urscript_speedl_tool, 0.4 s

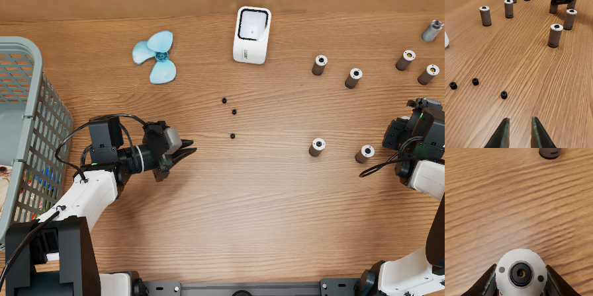R 410 857 355, 24 68 70, 95 0 -32, 30. L -99 777 277, 86 37 35, 38 -2 -92, 13. Camera 902, -3 94 33, 100 4 0

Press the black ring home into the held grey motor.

speedl(in_tool([0.001, 0.005, -0.001, -0.02, 0.01, 0.01]), a=5) # right
rq_move(110) # right
speedl(in_tool([0.000, 0.000, 0.000, 0.00, 0.00, 0.00]), a=5) # left
rq_move(220) # left
